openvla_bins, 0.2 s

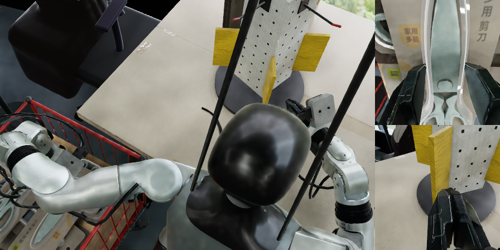R 227 -47 846, -41 -67 61, 91 -35 23, 0. L -313 115 910, -1 53 85, -43 76 -48, 37. Camera 870, 0 -52 -86

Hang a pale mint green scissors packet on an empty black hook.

128 128 128 128 128 128 0 127 122 117 128 127 128 0
